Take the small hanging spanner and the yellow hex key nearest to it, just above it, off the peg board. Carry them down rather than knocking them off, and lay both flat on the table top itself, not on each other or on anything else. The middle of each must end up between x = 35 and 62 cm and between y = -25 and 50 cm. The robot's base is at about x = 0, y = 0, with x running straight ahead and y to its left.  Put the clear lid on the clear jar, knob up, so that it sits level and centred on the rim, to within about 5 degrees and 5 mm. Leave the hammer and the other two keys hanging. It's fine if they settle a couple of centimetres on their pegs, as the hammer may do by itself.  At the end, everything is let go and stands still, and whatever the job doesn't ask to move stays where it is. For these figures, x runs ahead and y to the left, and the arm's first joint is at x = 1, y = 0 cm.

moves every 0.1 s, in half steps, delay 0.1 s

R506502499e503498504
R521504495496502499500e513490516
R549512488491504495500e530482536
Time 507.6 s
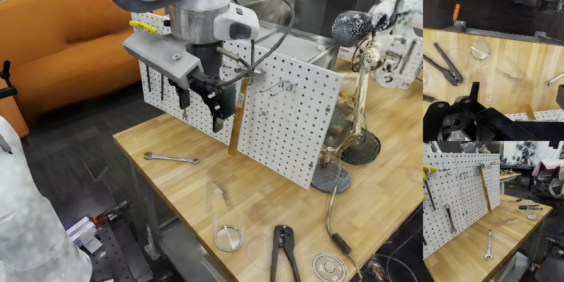C540 R492583368498600505432495573087e387502311

R582520481485506494500e556470560
R617532472476506492500e584460586
R647546467472506492500e618456605
R670564463469504495500e652460616
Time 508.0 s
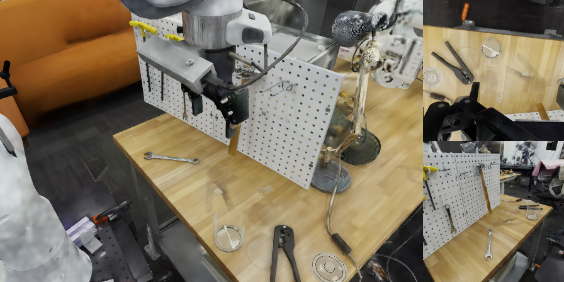C540 R501586365502600500434502575087e391500316

R688586460469500499500e684470617
R698610457472498502500e713486608
R701636454476494504500e733508591
R699662453481492507500e747534566
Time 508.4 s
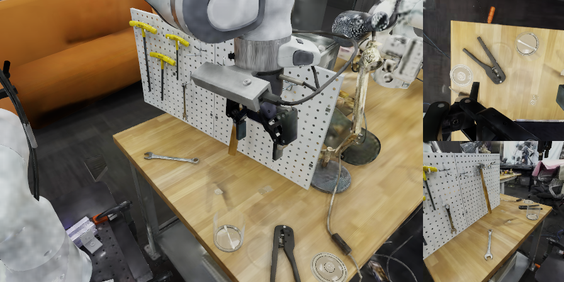C540 R523597359505599487436514576087e411496330

R691684452487490508500e751560542
R641638468493492507500e688554523
R631650471499492508500e682572500
R623660473505492505500e675588479
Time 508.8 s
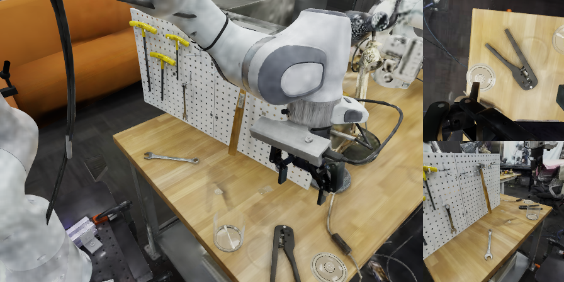C540 R545622352502598480434516573087e441501337

R623682469511492504500e678608458
R614702468517494503500e675626440
R603706470521496503500e663638428
R590694478525498502500e640640421
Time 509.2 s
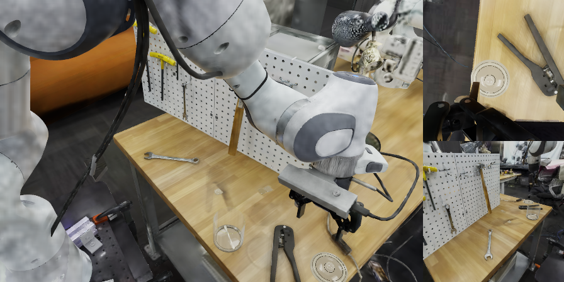C540 R558646346500599484432512572087e463513333

R577670486524498500500e612634424
R566638494522500499500e584618432
R555604500520500497500e560596444
R545566503514500496500e540570459
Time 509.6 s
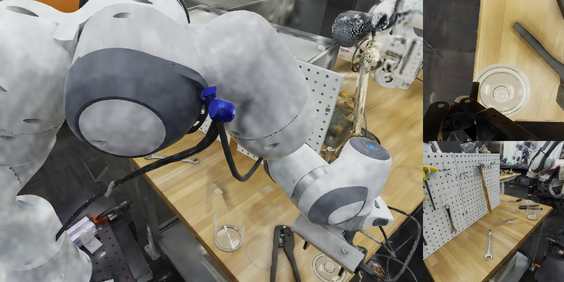C540 R564670343498600494432503574087e478529324

R537534504509498494500e522544474
R531512505505496495500
R525502504503496495500
R521498505
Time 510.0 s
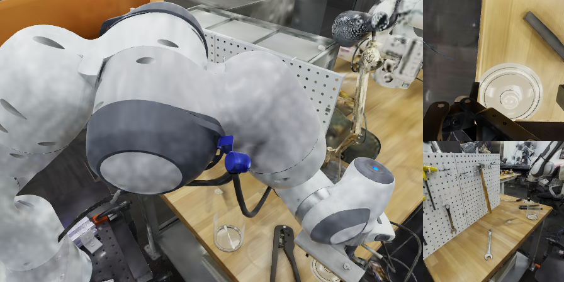C540 R567678343499600499433500575087e482536319

R516500501
R514502500
R512502500
R510504498
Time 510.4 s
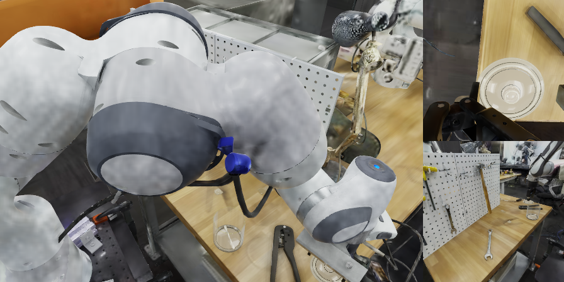C540 R569677343500600499433500574087e483536319

R506504501
R502504502
hold
hold
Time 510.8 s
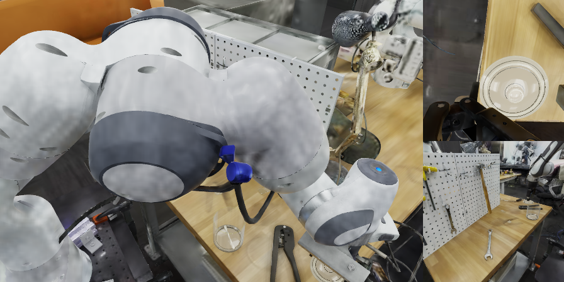C540 R570678343500600500432500573087e483537318

hold
hold
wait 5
R505502503498500500460
R511506508498500500460
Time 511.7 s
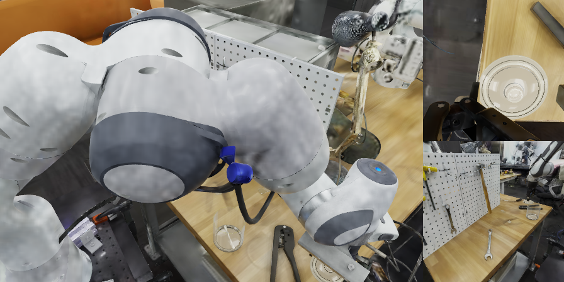C540 R570678343500600500432500573086e483538318

R514506512498500500460
R514510512498500502468
R510510511498502502477
R507512507498502502486
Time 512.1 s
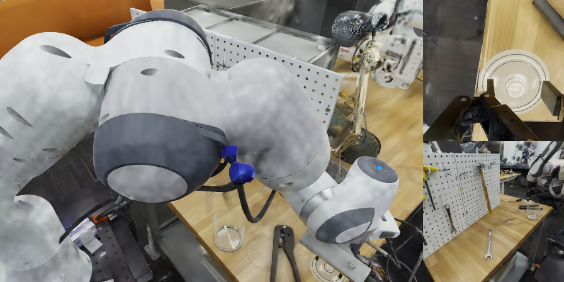C540 R571678344501600500432500573058e483538319

R503510504498502502495
R502508502
R502506500
R502504500
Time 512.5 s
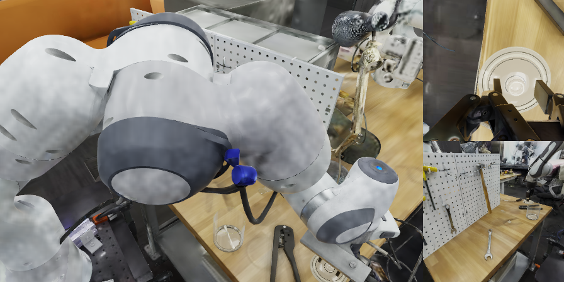C540 R572679345501600501432500573044e484539319

R500504500498502502460
R498504500498502502460
R498502498498502502460
R498500498498502502467
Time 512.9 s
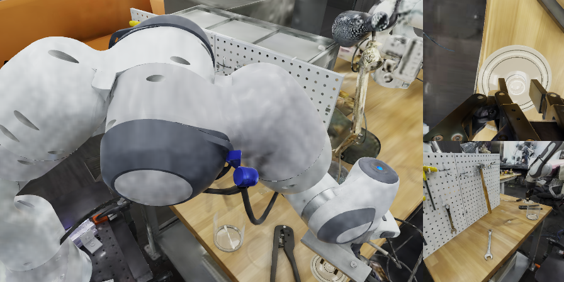C540 R572679345501600501431500573032e484540319

R499500496498502502476
R500500498498502500478
R500500498500500500478
R500500498500500500478
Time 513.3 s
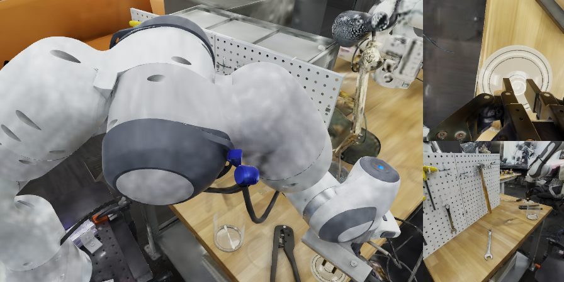C540 R572679345500600500432500573021e485540320

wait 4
R494482501
R488464504
R460434514
R431404525
R396380536
R405398529
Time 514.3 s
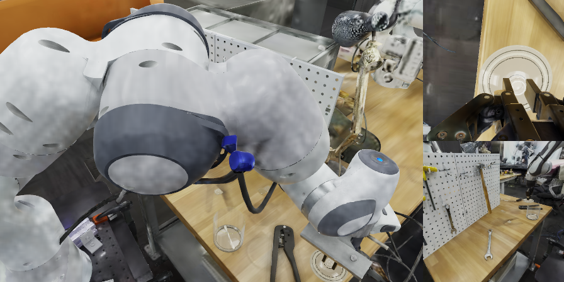C540 R571674347501600499432501573021e482535320

R391394525
R372402526
R353402533
R378424525
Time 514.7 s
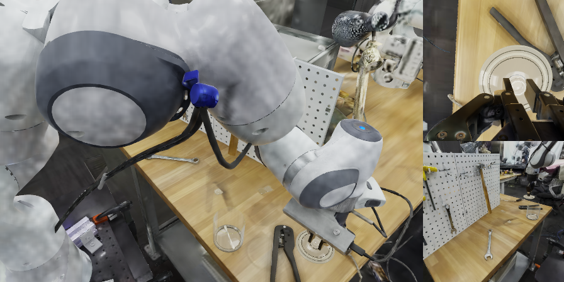C540 R559661352500600500432500573021e473522322

R384440522
R390456519
R386466524
R406474519
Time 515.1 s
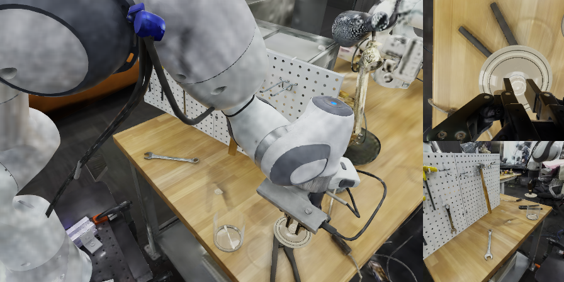C540 R545653357498600499432500573021e462512325

R406480519
R402486519
R393490525
R410490518
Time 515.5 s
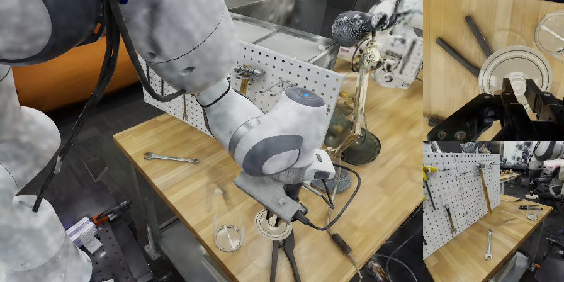C540 R534652361498600499432499573021e455508328

R411492516
R419492511
R423494510
R429496509
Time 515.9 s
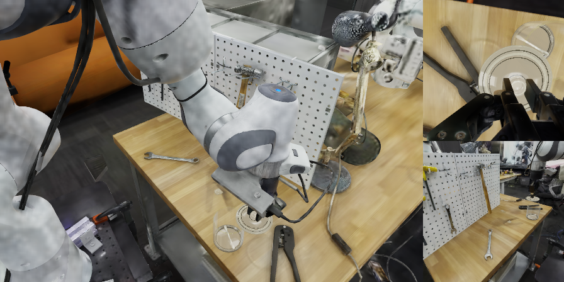C540 R523652365498600500431499573021e450504331

R438494506
R454494501
R460494500
R465494499
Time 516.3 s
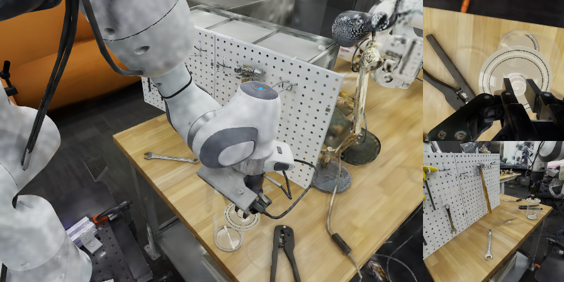C540 R517652367498600500431499573021e446503332

R465496499
R464496502
R464498502
R464498502
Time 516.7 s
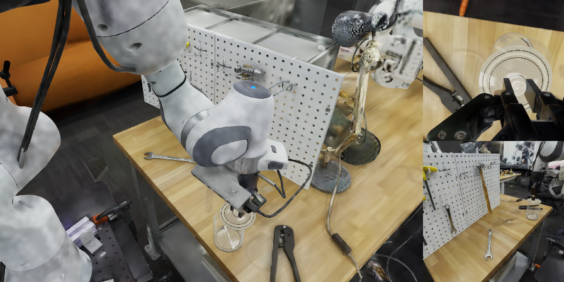C540 R514652368498600500432499573021e444502333

R469496499
R477496496
R481494495
R485496494
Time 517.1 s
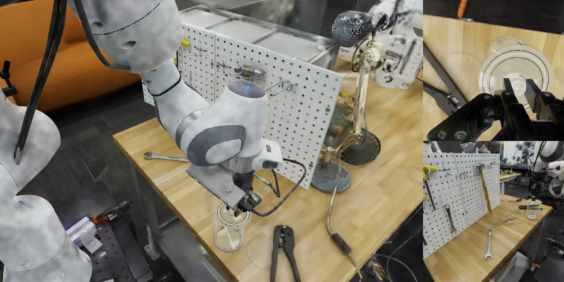C540 R512652368498600500432499573021e443501334

R485496496
R483496497
R485496494
R489496494
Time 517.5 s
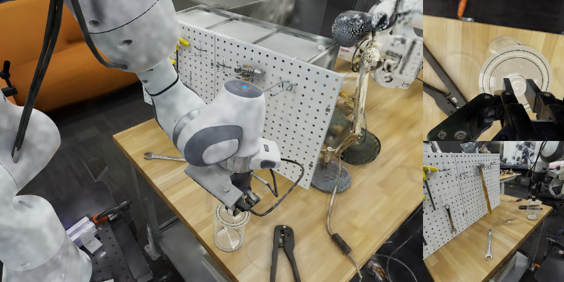C540 R511652369499600500432499573021e442501334

R497498492
R501498496
hold
R502502502
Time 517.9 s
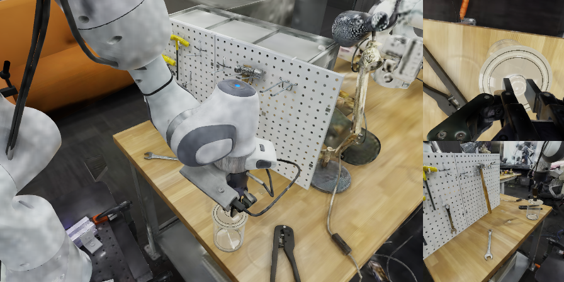C540 R509651367500600499432501573021e439500335

R503502504
R503502504
R503502504
R503502504
R503502504
R503502504
R503502504
R501510504
R501518506
R501520506
R503524504
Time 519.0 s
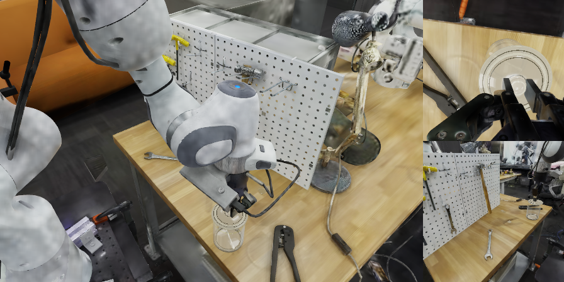C540 R509652368500600500432500573021e440500335

R504524499
R506520497
R506520499
R506518499
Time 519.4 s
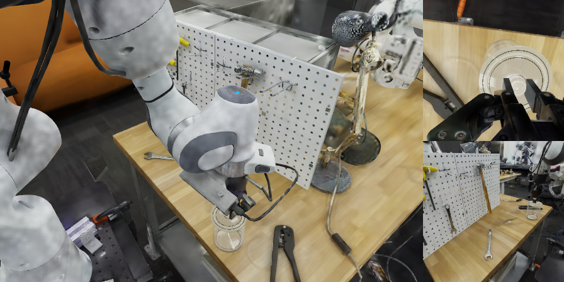C540 R509654368500600501432499574021e443501334

R506514499
R504510499
R504506499
R504504499
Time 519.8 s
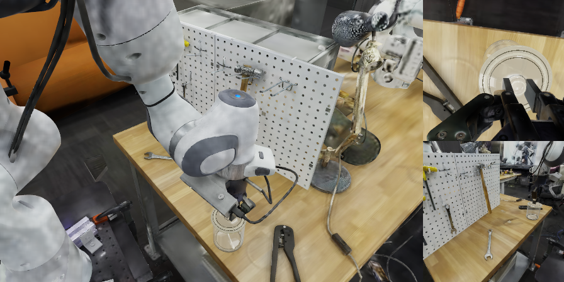C540 R509656368499600501432499574021e445502333

R506504499
R506504497
R504504499
hold
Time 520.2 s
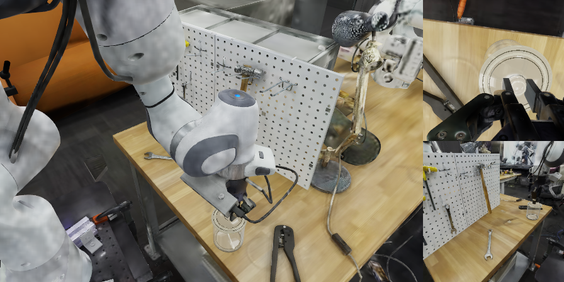C540 R509656368500600500432500573021e446502333

hold
hold
hold
hold
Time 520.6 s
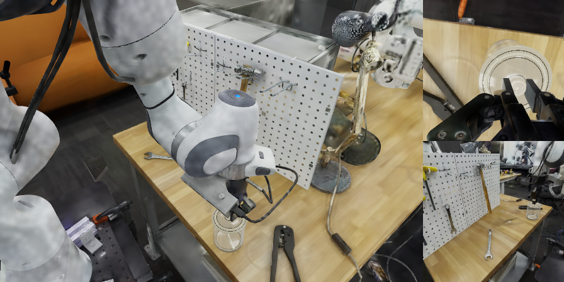C540 R509657368500600500432500573021e446503333

R500498498500500500522
R500498498500500500522
R500498498500500500522
R500498498500500500522
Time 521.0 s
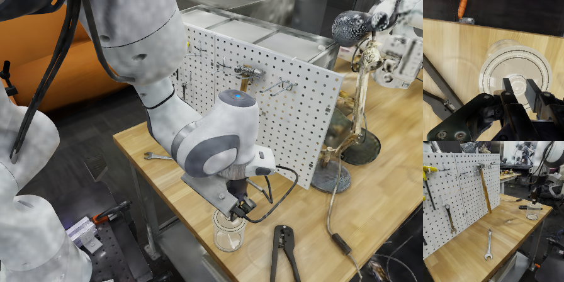C540 R510657368500600500432500573026e446503333

R498478500500500500514
R496460503500502500505
R482452527502510498489
R467450546499516496490
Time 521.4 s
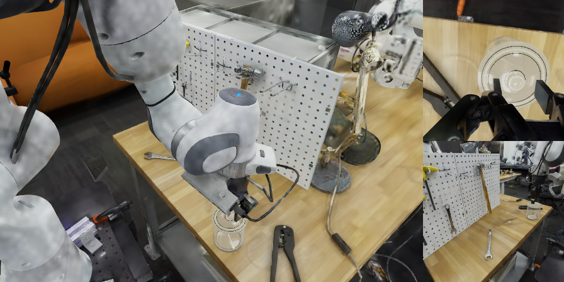C540 R510655370501600502434499575043e445502334

R452458554497518494492
R439468560497522494500
R433474563497526492500
R434478567499530492500
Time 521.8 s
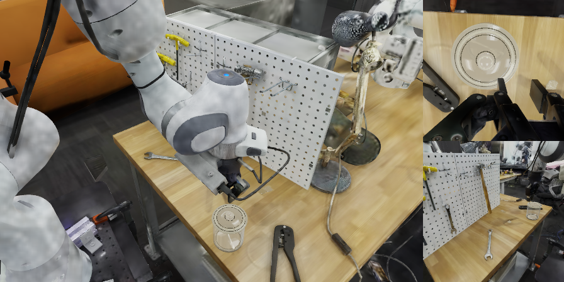C540 R507650380504600503440500580034e438500338

R449482549499524492500
R451484548499526492500
R451484552501528492500
R447484563500530490500
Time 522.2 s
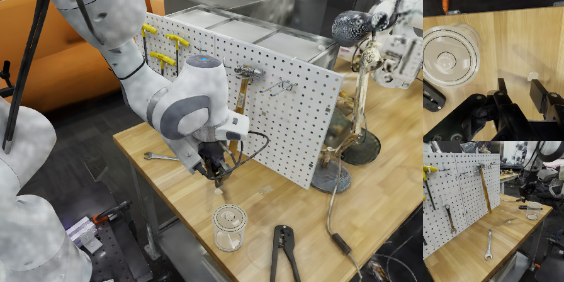C540 R500647391507600503450501587034e432499342

R455486548501522492500
R455486550498522490500
R455486550498522490500
R453486560500526488500
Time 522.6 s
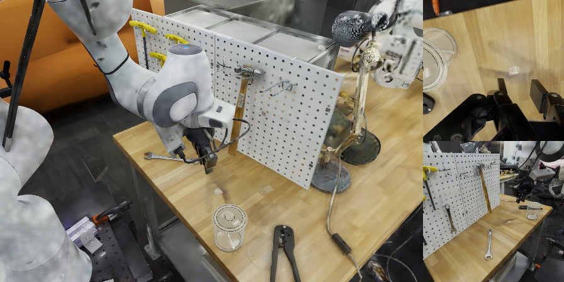C540 R494645401511599504461500592034e429498345

R461490549500520490500
R464488554500518490500
R465488560502518488500
R462486571502520488500
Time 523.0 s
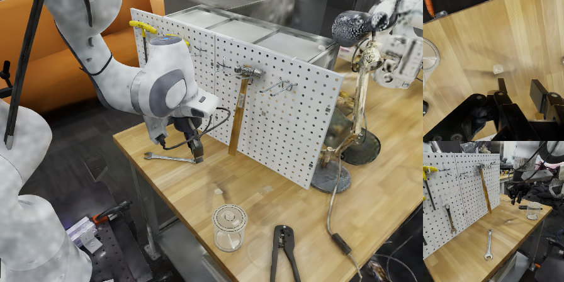C540 R488644411516599504471501596034e427498346

R467490558501516492500
R465494562503512491500
R466496564500512490500
R461498575500512488500
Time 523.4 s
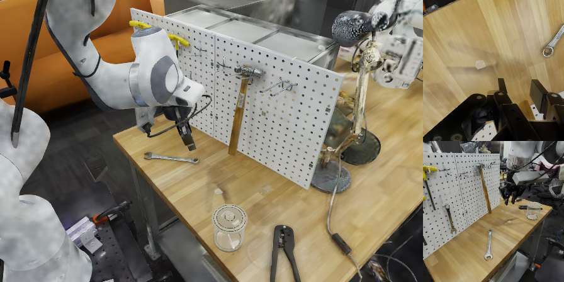C540 R484642420522597506477499597034e426498347

R469500560499510492500
R472500565500506490500
R474500569502504488500
R472502577502502486500
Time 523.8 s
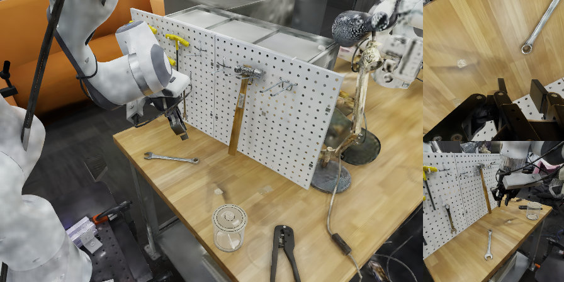C540 R478640432529595508481497598034e430499349

R477504560500502488500
R480506566502498486500
R481506572503494483500
R478506582505492479500
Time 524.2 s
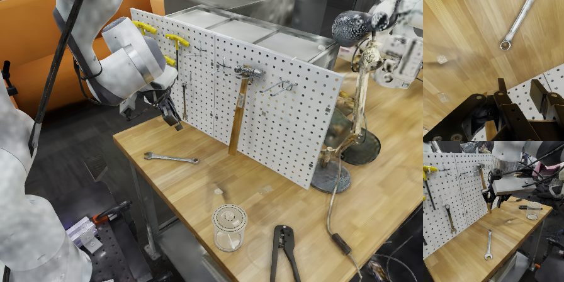C540 R473639443537592512480496598034e434501352

R482508566501494484500
R483508572503490481500
R486508577503484477500
R488508579504482475500
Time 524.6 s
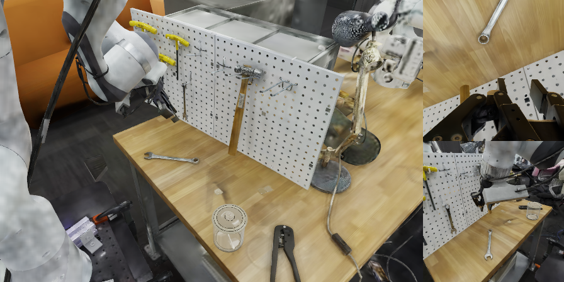C540 R469639454544588517474495596034e439504357

R483508586504480473500
R482510592506478473500
R485508583504480475500
R487514587504478475500
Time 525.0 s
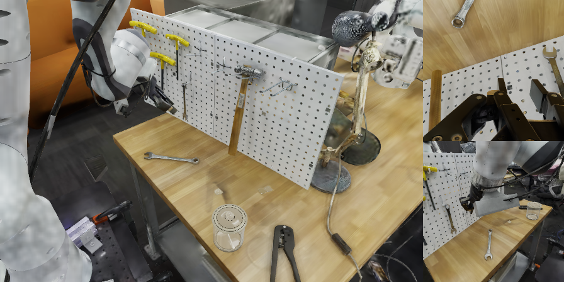C540 R466639466553580526462495592034e442508364

R492518590504478475500
R496518590504478475500
R507530582505484479500
R517538570502488486500
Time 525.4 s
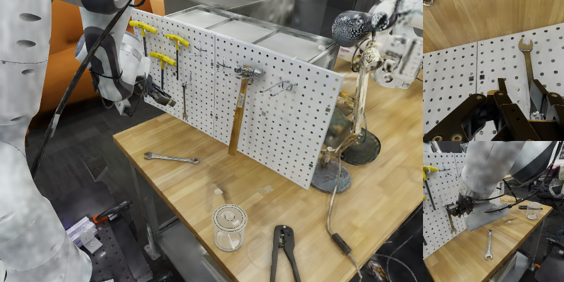C540 R465641478559572535451497587034e445514371

R525542559500492490500
R526538551501494492500
R523532543501496492500
R515522532499498494500
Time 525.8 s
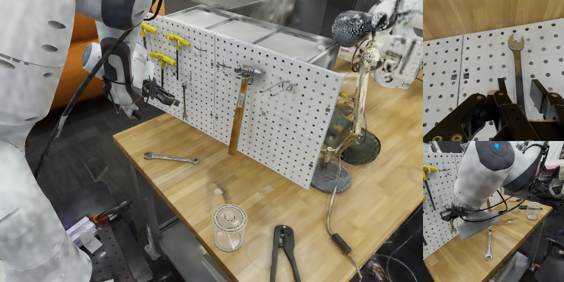C540 R468646485561569540447499585034e449520377

R512516524
R511512520
R513510518
R515510516
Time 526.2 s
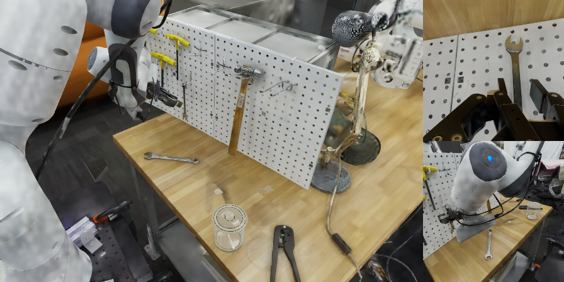C540 R469649488561568540447498584034e452524380

R515512516
R515512516
R510508513
R506504511497498494500
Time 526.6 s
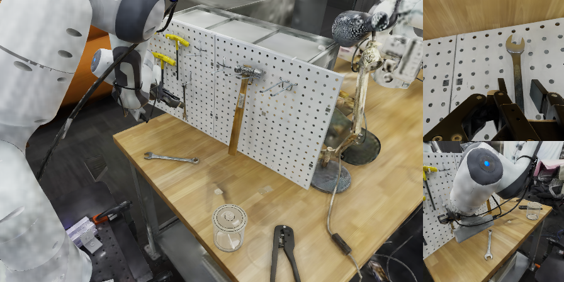C540 R471651490561568540447498585034e453526381

R503500508497498494500
R501498508497498494500
R501496506497498494500
R503496506
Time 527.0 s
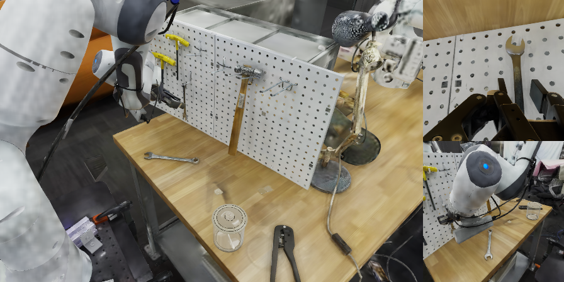C540 R472651490561568540447498585034e453527381

R503496506
R503498504
hold
hold
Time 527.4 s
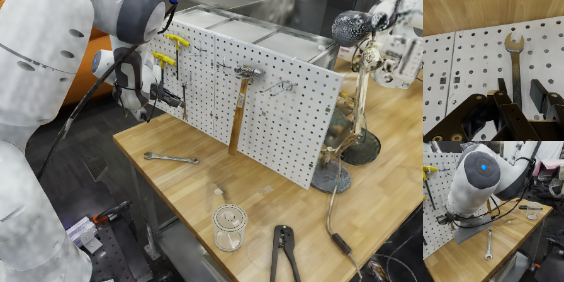C540 R472651491563567540446500584034e453527382

hold
hold
hold
hold
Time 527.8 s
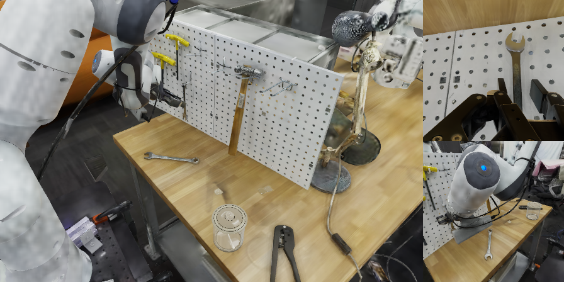C540 R472651491563567540446501584034e453528382

R507508507
R517516516
R519520517
R517522518
R511516517
R506512513
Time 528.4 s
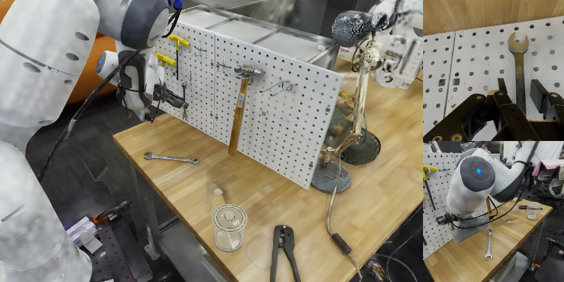C540 R475653492563567539447501585034e454530383

R502506512
R502502510
R499500508
R499498506
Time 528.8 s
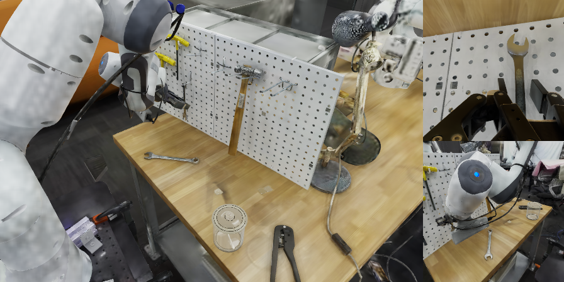C540 R475655493563568539447501585034e455531384

R499498504
R499498504
hold
hold
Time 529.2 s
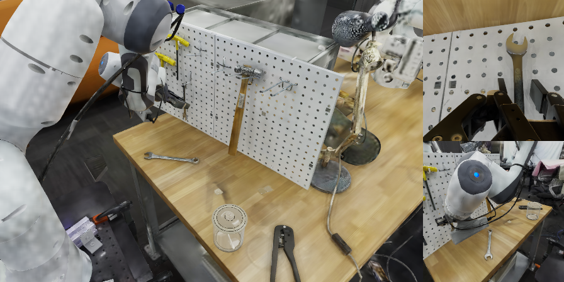C540 R475655494563567539446501584034e455531384

R500500500502500502466
R500500500502500502466
R500500500502500502468
R498500500502502502477
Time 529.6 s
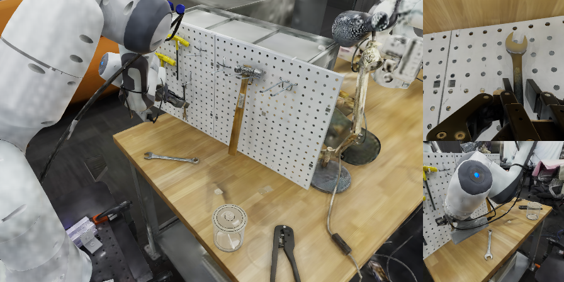C540 R475654494563567540446501584018e455531384

R498500500502502502486
R498500500502502502488
R498500498500500502488
R498500498500500502488
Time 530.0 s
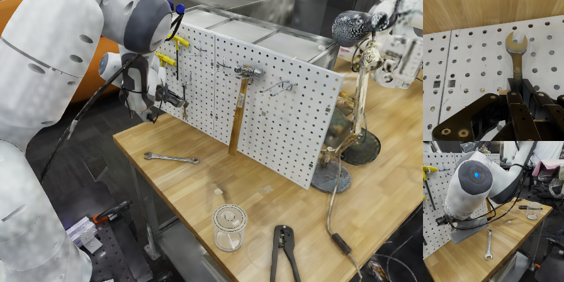C540 R475654494563567540446501584011e455531384

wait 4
R500496498
R500492498
R500488498
R501484496
R494482491
R490478485
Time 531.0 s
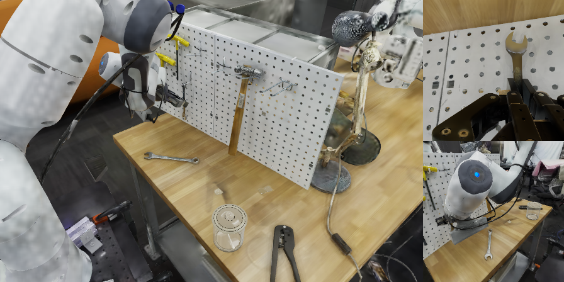C540 R475654494562567540446500584011e455531384

R484474476
R479470469
R473464458
R468458448
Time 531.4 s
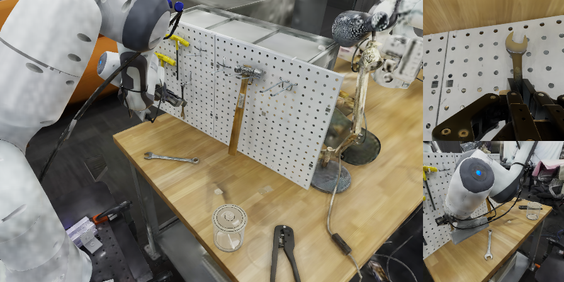C540 R474654494562567541445499584011e454531384

R457456430494500499490
R450456413490498500490
R461460417490498500490
R476470413480490501490
